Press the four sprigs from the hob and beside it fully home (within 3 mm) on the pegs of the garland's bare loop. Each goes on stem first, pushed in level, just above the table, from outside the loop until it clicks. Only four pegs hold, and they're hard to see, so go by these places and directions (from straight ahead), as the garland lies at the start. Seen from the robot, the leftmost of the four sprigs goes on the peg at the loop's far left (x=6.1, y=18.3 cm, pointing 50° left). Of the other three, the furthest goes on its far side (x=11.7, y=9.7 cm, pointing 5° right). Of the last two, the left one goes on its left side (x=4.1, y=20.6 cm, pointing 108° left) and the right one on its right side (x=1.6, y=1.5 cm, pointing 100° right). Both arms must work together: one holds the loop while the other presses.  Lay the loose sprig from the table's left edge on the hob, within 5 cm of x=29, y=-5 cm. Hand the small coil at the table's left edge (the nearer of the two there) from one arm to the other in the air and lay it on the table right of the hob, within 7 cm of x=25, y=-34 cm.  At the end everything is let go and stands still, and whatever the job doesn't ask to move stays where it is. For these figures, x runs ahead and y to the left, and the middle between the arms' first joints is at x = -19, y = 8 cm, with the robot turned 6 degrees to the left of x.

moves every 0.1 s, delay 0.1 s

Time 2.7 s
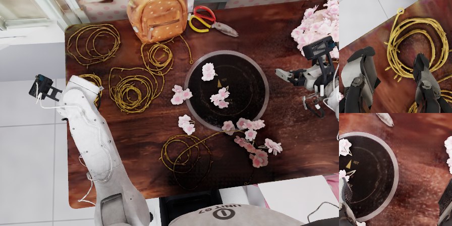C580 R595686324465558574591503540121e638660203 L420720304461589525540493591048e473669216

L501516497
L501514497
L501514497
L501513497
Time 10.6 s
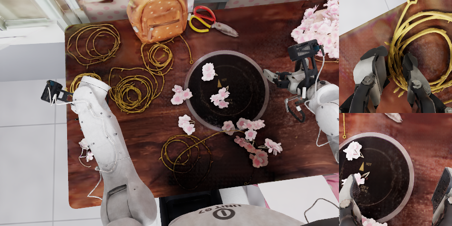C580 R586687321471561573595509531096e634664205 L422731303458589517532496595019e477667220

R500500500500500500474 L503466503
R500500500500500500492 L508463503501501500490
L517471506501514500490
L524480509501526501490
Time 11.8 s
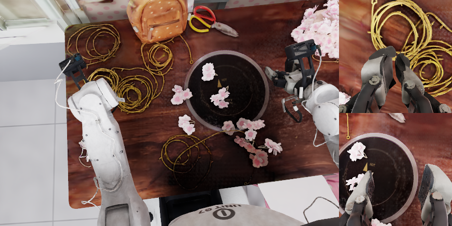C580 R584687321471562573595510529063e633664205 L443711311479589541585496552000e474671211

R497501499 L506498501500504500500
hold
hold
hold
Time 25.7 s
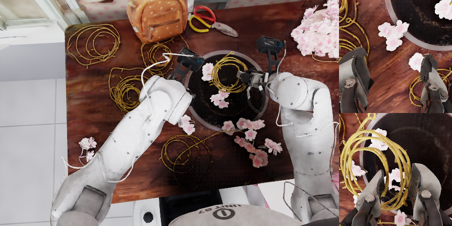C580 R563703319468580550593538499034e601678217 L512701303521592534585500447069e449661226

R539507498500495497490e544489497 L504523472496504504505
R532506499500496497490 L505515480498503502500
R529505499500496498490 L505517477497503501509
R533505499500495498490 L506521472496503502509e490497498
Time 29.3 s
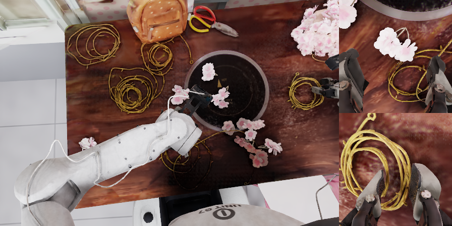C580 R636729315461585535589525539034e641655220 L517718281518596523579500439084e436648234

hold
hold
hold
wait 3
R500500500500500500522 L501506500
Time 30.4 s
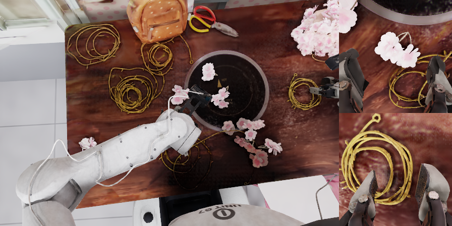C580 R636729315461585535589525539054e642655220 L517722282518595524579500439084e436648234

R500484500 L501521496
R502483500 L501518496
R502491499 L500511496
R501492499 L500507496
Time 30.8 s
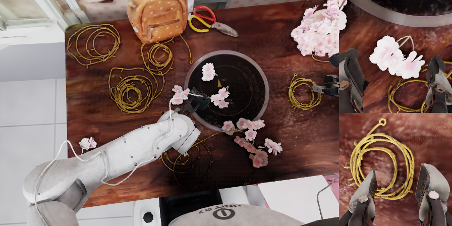C580 R636724315461585535589525539054e643653219 L517729282517596523579500439084e438651233

R501491499 L501506497
R502491500 L501506497
R501493499 L501506496
R501493499 L501506496
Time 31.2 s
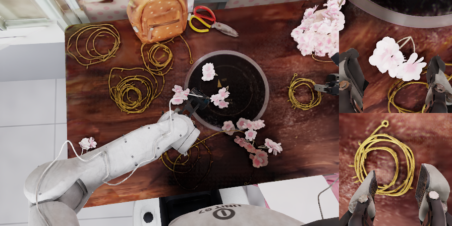C580 R636721315461585535589525539054e644652219 L517730282517596523579500439084e439651233

R501493499 L501506496
R501493499 L501505497
R501495499 L501505497
R501498499 L501504496
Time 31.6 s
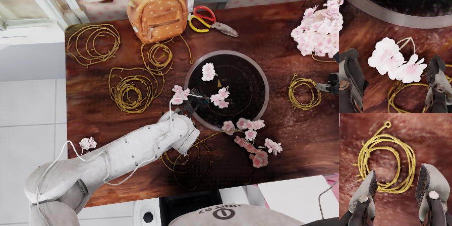C580 R636718315461585535589525539054e645651218 L517731282517596523579500439084e439651233

L501503496499501500460
L501503496500501500460
L500503497500501500460
L500502497499500500460
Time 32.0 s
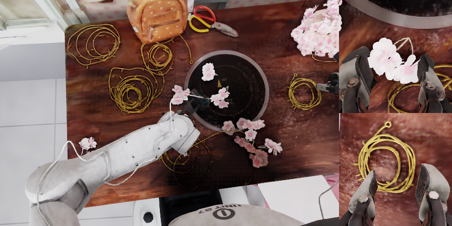C580 R636718315461585535589525539054e645651218 L517731282518596523579501438060e439651233

L500502497499500500460
L500502497499500500460
L499502498
L499502498
L499502498
L500502498
L500502498
L499502498
L499502498
L499502498
R486500494501494500500 L499491498
R472500487503488500500 L500480498
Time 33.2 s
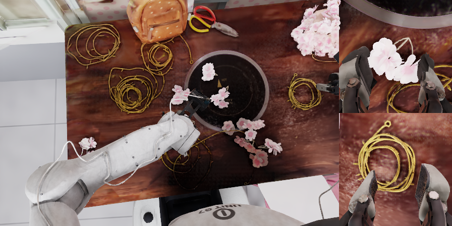C580 R635718314460585534588525540054e645651217 L517731281518596522579500438060e438651233

R455500479504481500492 L493471496
R445501474505477500492 L486467495
R440501472505476501489 L470479482502502500490
R440501471505476501493 L460490472502503499490
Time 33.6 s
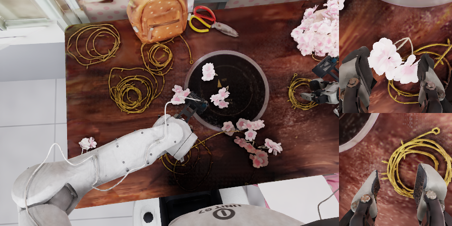C580 R617717306452583528574521564046e645652212 L512722276518596521578499438060e432648230

R440501472505476501491 L453497464501503500490
R439501472505476501494e501498500 L454500459500503500490
R439500473505475501491e502497504 L456499460500503500490
R442500471505474500494 L455499460500503500490
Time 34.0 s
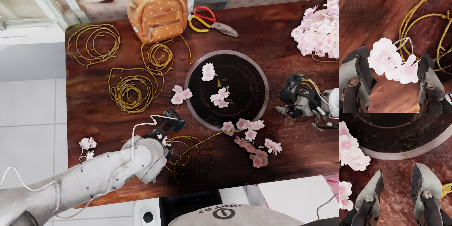C580 R593717295444581516547516587035e644653210 L494721262519596522576500435060e414641217

R441498474505475502500 L461503465e472479456
R438497474504476505500 L466509470500502500490e481482462
R439498475504475505500e492506521 L482516483
R440498475504475505500e491505525 L492522494
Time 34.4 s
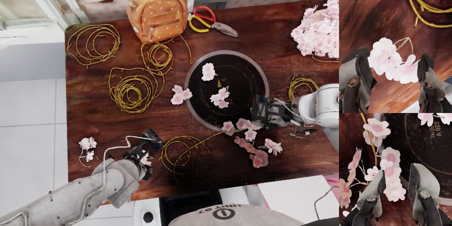C580 R569717284438579499513511599031e641656215 L479724249520596521573500432060e404633202

R442497474504475504500 L498520498
R439497474504475505500 L499515499
R440497474505474505500e488490549 L500507500
R443498475505474504500 L500502501
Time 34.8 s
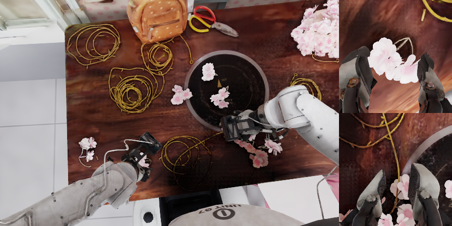C580 R544717272436575480477506597031e637656227 L478730248520596521574500432060e405635201

R459498483504481502500
R470498489502487502500
R486500496501494501500
R496500500
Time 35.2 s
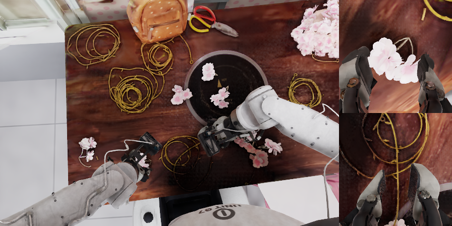C580 R529716265440573469454501589031e631654241 L478731248520596521573500432059e405635201

R500500501
hold
R499507500
R499514500
R499516498e498498506
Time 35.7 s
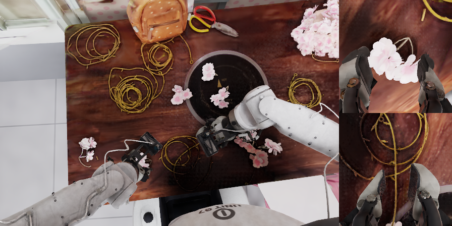C580 R529718266440574469454500589031e630654242 L478731248520596521573500432059e405635201

R499515497e499494508
R501513500
R502510500
R499508499
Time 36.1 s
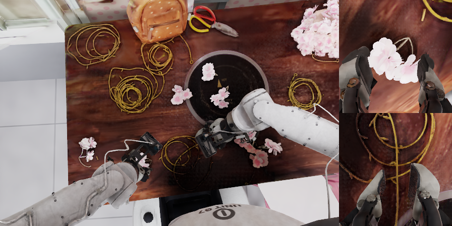C580 R529724265440574469454500589031e630653244 L478731248520596521573500432059e405635201

R498506498e500491511
R499506498e500488514
R503507501
R502508502
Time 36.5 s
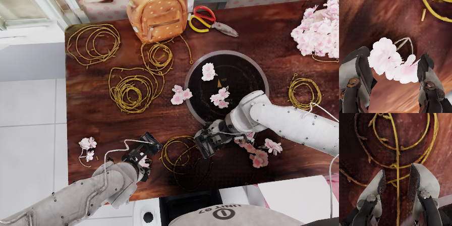C580 R528726264440573468454500589031e629651247 L478731248520596521573500432059e405635201

R500505501
R498501499e499493508
R498500498e500493508
R501500501500499499469
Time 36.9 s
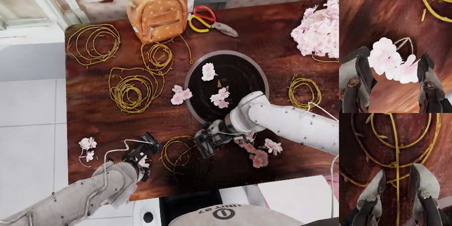C580 R528728264440573468454500589031e629650248 L478731248520596521573500432059e405635201

R500500501500500500469
R500500500500500500483
hold
hold
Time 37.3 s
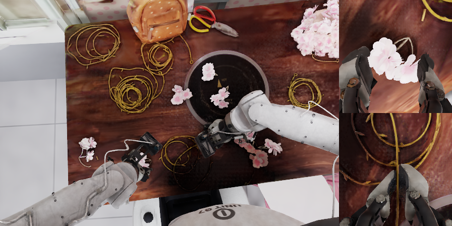C580 R528728265440574468454500589003e629650249 L478731248520596521573500432059e405635201

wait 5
L502500500
L504500501
L506500501
L506500502
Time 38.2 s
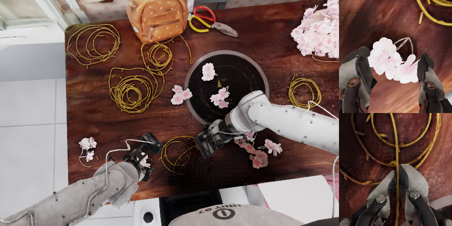C580 R528728265440574468454500589003e629649249 L479731248520596521573500432059e405636201

L504500502
L504500503
L505500503
L504500503
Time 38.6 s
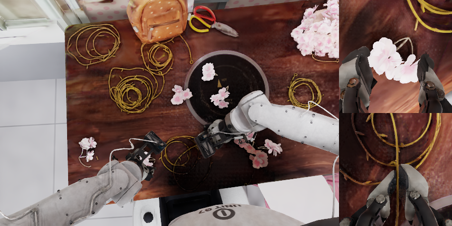C580 R528728265440573468454500589003e629649249 L482731249520596521573500432059e406637203

L504500503
L505500503
L505500503
L505500503
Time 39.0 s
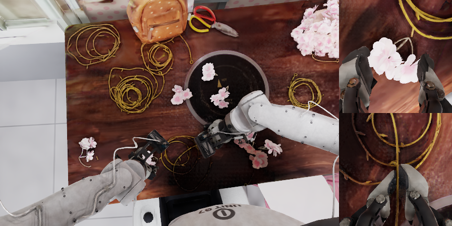C580 R528728265440573468454500589003e629649249 L484731249520596521573500432059e408639204

L505500503
L504500503
L503500502
L504500503
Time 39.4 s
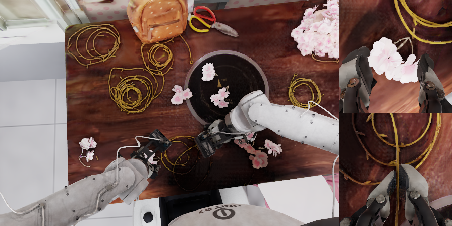C580 R528728265440574468454500589003e629649249 L485731250519596521573500432059e409640205

L500500500
L500500500
hold
hold
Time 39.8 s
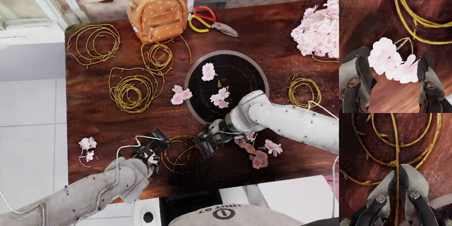C580 R529728265440574469454500589003e629649249 L485731250519596521573500432059e409640205

hold
L501500499500500500518
L501500499499500500518
L500500499499500500514
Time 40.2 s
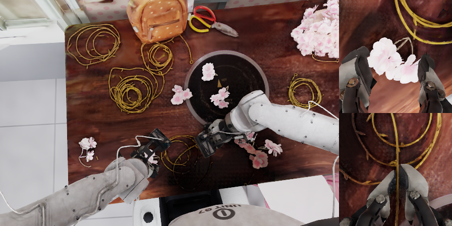C580 R528728265440574468454500589003e629649249 L485731250520596521573500432067e409640205

hold
hold
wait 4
L500489501
L500478501
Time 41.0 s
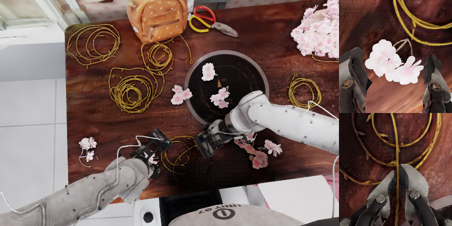C580 R528728265440573468454500589003e629649249 L485730250519596520573499432075e409640206

L505470508501503500500
L507468514501507500500
L514478531501517501505
L520490544500525502505
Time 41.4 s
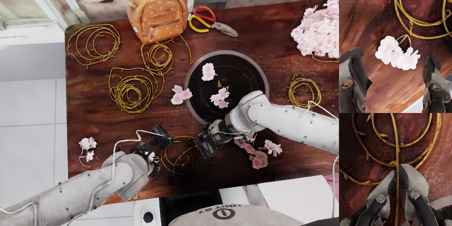C580 R528728265440573468454500589003e629649249 L487720253520596517567499426076e409637209

L520496553500527502507
L519497555500527502505e531507543
L519498555500527503505e535505543
L521498553500526503500
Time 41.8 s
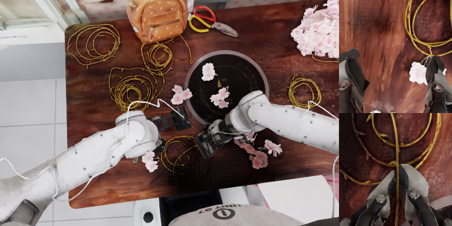C580 R528728265440573468454500589003e629649249 L495719273522597507531499405083e419639226

L520498553501526503500
L520499551501527503500
L519500551501527504500
L520499551501527504500
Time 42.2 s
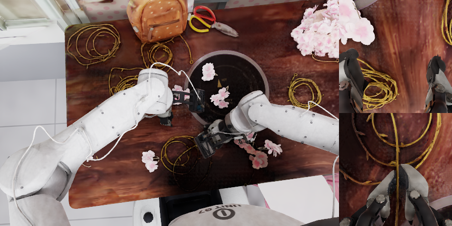C580 R528728265440573468454500589003e629649249 L504718294520598498490500401085e436635243

L515500538500519503500
L503499529501513504500e546445531
L494500517502507505500e526466516
L489499511503502505500
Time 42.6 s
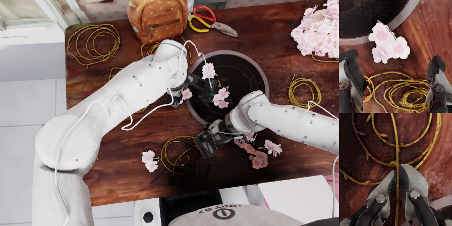C580 R528728265440573468454500589003e629649249 L511718307518598493465499406085e455622256

L497501501
hold
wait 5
L500506500
L500512500
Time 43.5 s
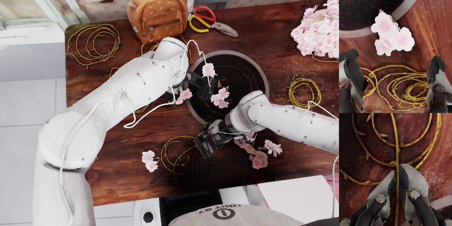C580 R528728265440573468454500589003e629649249 L510718308516599494464500407085e457619257

L501521498
L501524496e516507500
L501518496e514501501
L497513500
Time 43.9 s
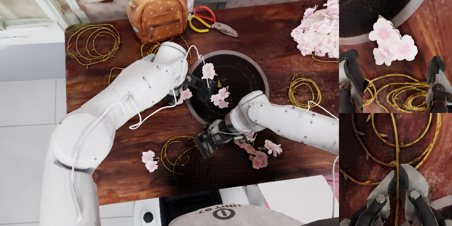C580 R528728265440573468454500589003e629649249 L510725308516598494464500407085e460622257

L499510503
L500512499
L501512496
L501511497e512500501
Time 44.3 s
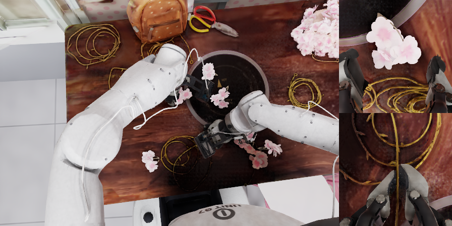C580 R528728265440573468454500589003e629649249 L509728309515599495464501407085e463623257

L501508497e511497501
L497505501
L499505503
L501506501
